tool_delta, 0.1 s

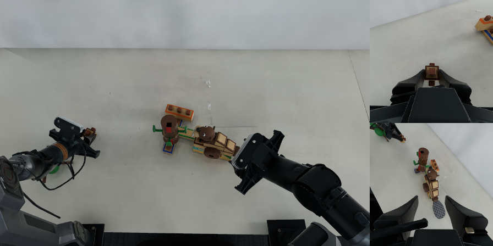R 140 627 203, -39 75 53, 60 -22 77, 60. L -319 793 319, 24 71 66, 90 8 -42, 31. Camera 849, 0 91 42, 100 0 0

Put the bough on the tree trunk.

R524469528505515489501 L540493500508493545469
